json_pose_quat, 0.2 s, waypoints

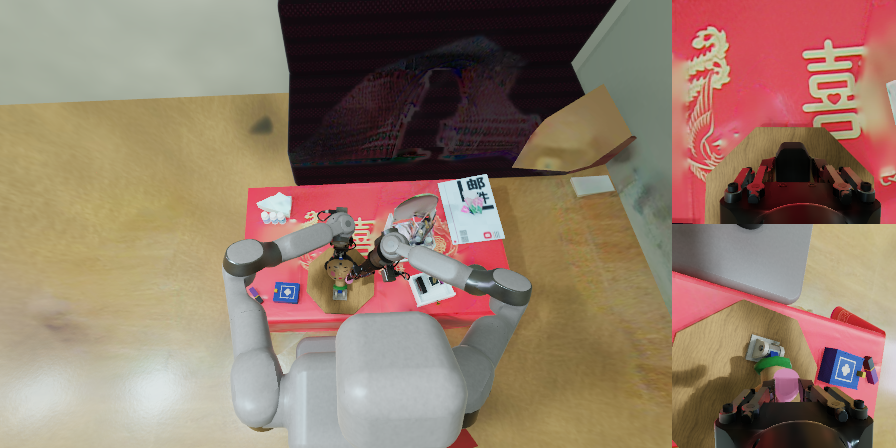R 388 -12 179, -12 49 -86, -20 84 50, 24. L 538 16 154, 14 -2 -99, -8 -100 1, 38. Camera 37 33 1491, 41 0 -91, -3 -100 -2
{"right": {"position": [0.388, -0.012, 0.179], "rotation": [0.031, 0.111, -0.959, -0.259], "gripper": 0.024}, "left": {"position": [0.538, 0.016, 0.154], "rotation": [0.008, 0.997, -0.039, 0.072], "gripper": 0.038}}

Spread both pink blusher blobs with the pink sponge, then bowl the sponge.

{"right": {"position": [0.388, -0.018, 0.180], "rotation": [0.039, 0.118, -0.961, -0.247], "gripper": 0.018}, "left": {"rotation": [0.007, 0.997, -0.038, 0.072], "gripper": 0.032}}
